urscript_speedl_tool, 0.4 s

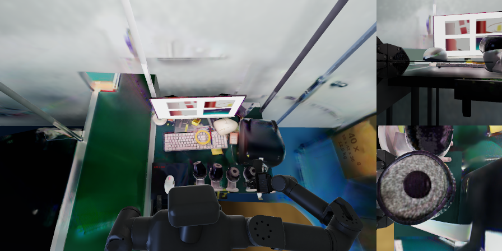R 393 1231 154, 0 100 9, 100 0 1, 55. L -163 1254 81, -3 0 100, 0 100 0, 2. Camera 1287, 1 91 41, 100 -1 0

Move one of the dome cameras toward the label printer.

speedl(in_tool([0.002, 0.001, 0.001, 0.00, 0.00, 0.00]), a=5) # right
rq_move(222) # right
speedl(in_tool([-0.002, 0.000, 0.000, 0.00, 0.00, 0.01]), a=5) # left
rq_move(255) # left
